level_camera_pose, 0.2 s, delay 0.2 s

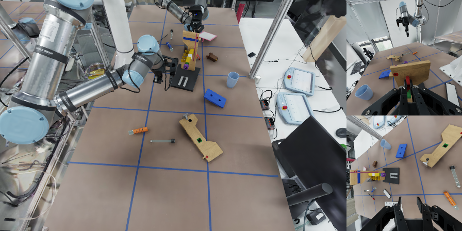R -57 664 728, 12 89 43, -25 45 -86, 49. L 146 720 1199, -19 49 -85, -94 16 31, 11. Camera 1008, 0 82 58, 100 0 0
R486666432512589543475545414049 L536680550481549415406516531011

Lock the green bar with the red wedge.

R486666432512589543475545414048 L536681550481549415406516531000
